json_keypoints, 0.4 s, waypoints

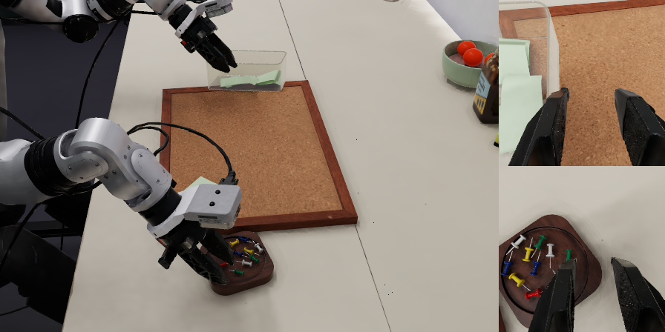R 377 -300 47, 60 -22 -77, -33 -94 1, 27. L 408 142 91, 67 -39 -63, -32 -92 23, 35. Camera 379 -729 571, 6 77 -64, 100 -8 -1
{"right": {"points": [306.0, -274.2, 139.5, 385.3, -278.0, 46.5, 369.5, -322.7, 46.9]}, "left": {"points": [327.7, 189.6, 167.1, 398.9, 117.2, 97.4, 416.5, 167.5, 84.7]}}

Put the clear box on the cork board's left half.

{"right": {"points": [293.7, -275.6, 134.8, 380.7, -280.7, 49.0, 365.8, -325.8, 49.7]}, "left": {"points": [333.9, 208.2, 177.8, 412.0, 138.3, 113.0, 427.6, 190.4, 99.8]}}
